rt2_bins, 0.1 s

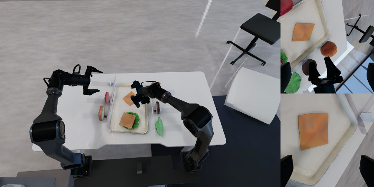R 382 -11 139, 44 37 -82, 62 54 57, 87. L 394 202 256, 38 -66 -65, 71 -24 66, 99. Camera -128 -2 959, 53 -3 -85, -4 -100 1

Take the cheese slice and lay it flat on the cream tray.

0 128 128 130 128 128 128 30 128 128 128 128 128 128 0
